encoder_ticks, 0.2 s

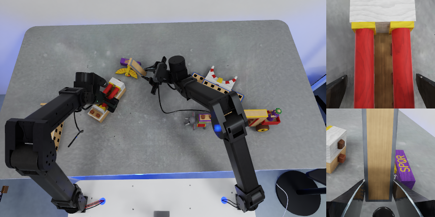R joints 27 141 101 17 -38 -29, 527 71 67, 37 87 -32, 93 -32 21, 31. L joints -3 106 66 -21 13 24, 423 233 29, 41 -26 -87, -52 -85 0, 85. Camera 5 -8 847, 41 0 -91, -1 -100 0
2356,3647,3196,2238,1616,1714,31,2019,3260,2795,1806,2196,2320,85

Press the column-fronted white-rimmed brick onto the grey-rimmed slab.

2356,3647,3196,2238,1616,1714,0,2019,3259,2795,1807,2195,2317,85
